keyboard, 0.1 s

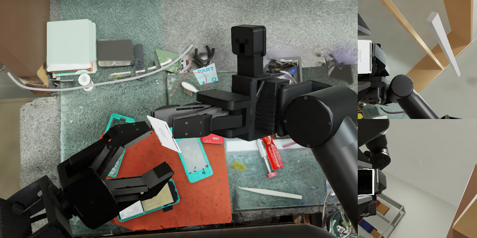R -12 588 131, -77 -57 -29, -64 67 38, 39. L -32 578 92, 86 1 52, 37 70 -62, 66. Camera 898, 0 97 23, 100 0 0

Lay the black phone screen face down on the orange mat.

R> x3 L> d2 f1 w3
